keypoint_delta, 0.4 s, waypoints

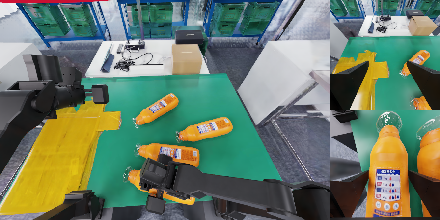R -44 600 79, -42 90 10, 22 -1 98, 86. L -284 360 347, 0 65 76, 100 -1 1, 86. Camera 641, 0 80 59, 100 0 0

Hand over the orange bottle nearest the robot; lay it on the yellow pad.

R500500499510500547490501454 L500500500500500500500500500
